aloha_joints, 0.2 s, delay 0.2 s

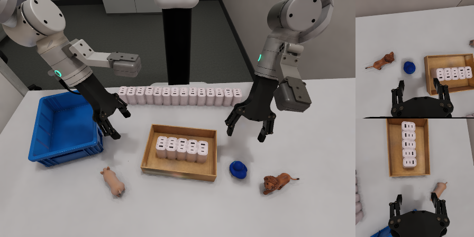R joints 79 33 -99 -59 33 18 49, 573 -142 132, 21 40 -89, 98 -13 18, 71. L joints -69 35 81 -69 -113 40 31, 607 165 132, 48 -21 -85, -13 -98 17, 71. Camera 848 7 510, -61 -1 -79, 0 100 -2
[-1.198, 0.618, 1.418, -1.198, -1.968, 0.701, 0.540, 0.98, 1.371, 0.576, -1.721, -1.023, 0.567, 0.311, 0.856, 0.98]

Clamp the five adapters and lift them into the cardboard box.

done
